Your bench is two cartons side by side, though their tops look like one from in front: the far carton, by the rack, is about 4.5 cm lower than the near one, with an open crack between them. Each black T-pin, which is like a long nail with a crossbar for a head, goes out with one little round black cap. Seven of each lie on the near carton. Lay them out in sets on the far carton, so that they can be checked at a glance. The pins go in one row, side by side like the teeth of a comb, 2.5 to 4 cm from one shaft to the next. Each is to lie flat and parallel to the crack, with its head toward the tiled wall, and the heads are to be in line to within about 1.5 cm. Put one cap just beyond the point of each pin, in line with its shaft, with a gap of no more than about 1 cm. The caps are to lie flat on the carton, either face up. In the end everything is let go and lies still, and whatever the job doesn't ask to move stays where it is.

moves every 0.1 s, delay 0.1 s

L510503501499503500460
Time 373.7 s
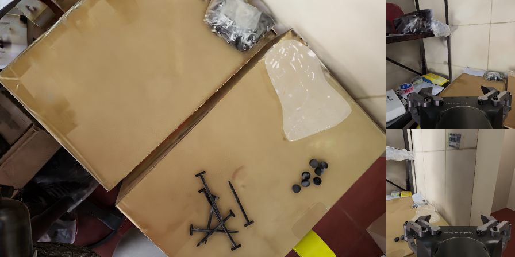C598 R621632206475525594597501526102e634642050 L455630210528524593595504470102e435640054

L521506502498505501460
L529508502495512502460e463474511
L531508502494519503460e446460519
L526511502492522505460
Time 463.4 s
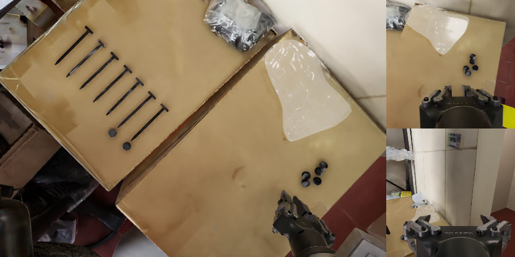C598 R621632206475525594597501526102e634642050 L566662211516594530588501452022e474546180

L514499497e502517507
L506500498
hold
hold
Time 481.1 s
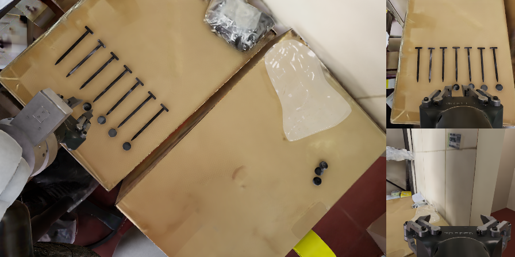C598 R621632206475525594597501526102e634642050 L477675250525594524570500429022e437546166

L540464483502498498500e513466487
L552476477502498498500e521469492
L556492470500499500500
L557498471501499499500
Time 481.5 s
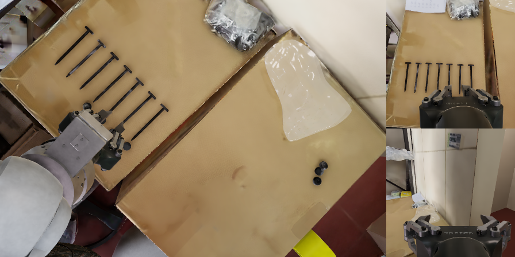C598 R621632206475525594597501526102e634642050 L493663244526593527573500432022e441535162

L560501471501499499500
L560500471501499499500e530487506
L561500472501499499500e534487507
L558500472501499499500
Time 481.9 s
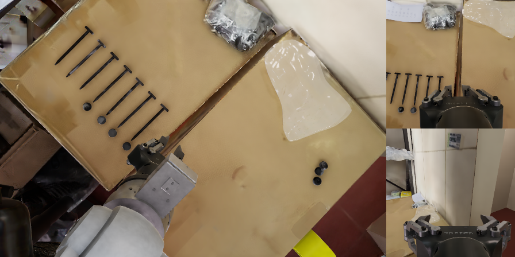C598 R621632206475525594597501526102e634642050 L517662234526592530576500435022e450531164

L558501472501499499500
L559502472501499499500
L559501472501499499500
L559500473502498499500e516518518
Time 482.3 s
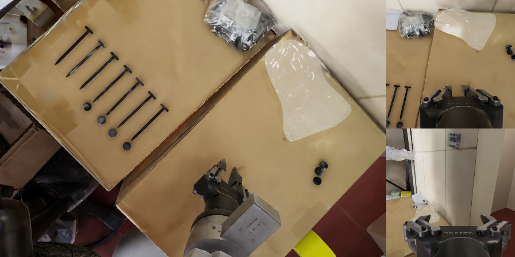C598 R621632206475525594597501526102e634642050 L540662224527591533578500438022e463529167

L558500473502498499500e513526522
L560501471500499497500
L553499477501500498500
L545499482e521523516
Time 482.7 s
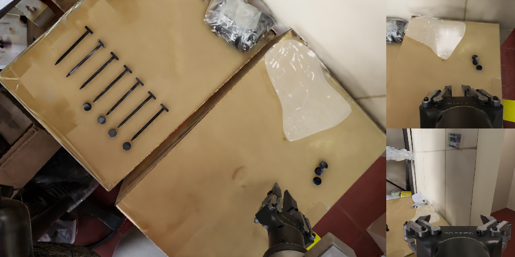C598 R621632206475525594597501526102e634642050 L563662214527589536580500440022e472536174

L532499488e507529517
L525500490
L512499497
L505499499e500507504
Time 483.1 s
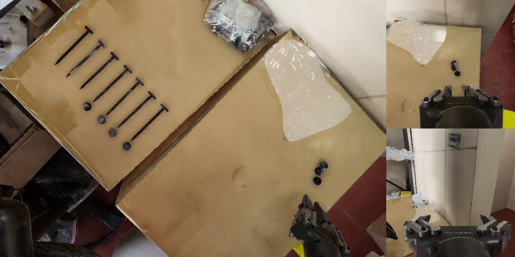C598 R621632206475525594597501526102e634642050 L575662209528589536580500440022e478543178

Le496507503
hold
hold
hold
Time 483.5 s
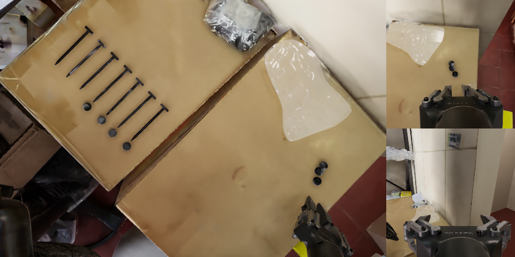C598 R621632206475525594597501526102e634642050 L575662209528589536580500440022e478545179

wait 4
L505505507
L510510514
L511513514e501530513
L508513512e496536514
L506512507
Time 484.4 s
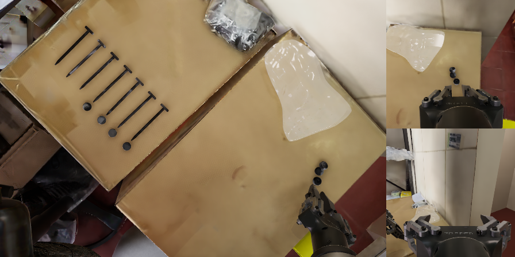C598 R621632206475525594597501526102e634642050 L578666214527589537580500439022e479551182

L505508505
L503506503e494525507
L503506500e491531508
L502505500
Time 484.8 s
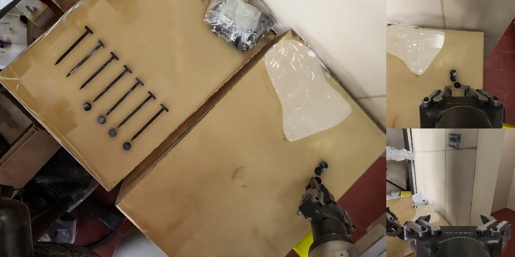C598 R621632206475525594597501526102e634642050 L580669216527589537580500440022e477560185

L503502500
L501502501e496516503
L501502500e494520503
L501502499
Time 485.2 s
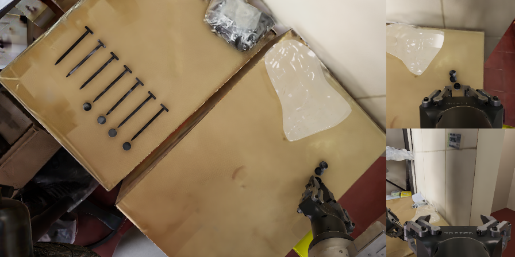C598 R621632206475525594597501526102e634642050 L580670216528589537580500440022e475566186

L500503499
L500503499500499500478
L500503498500499500478e499507501
L499502498500500501486e499506501
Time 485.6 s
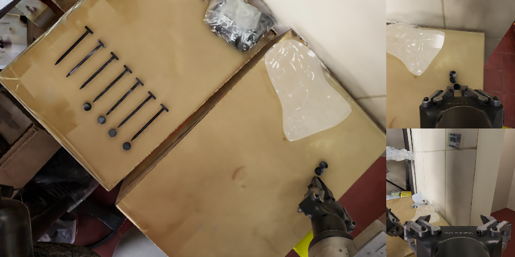C598 R621632206475525594597501526102e634642050 L580670217528589537580500441014e474569187

L500502498499500500487
L500502498499500500487
L500498498
L500495498
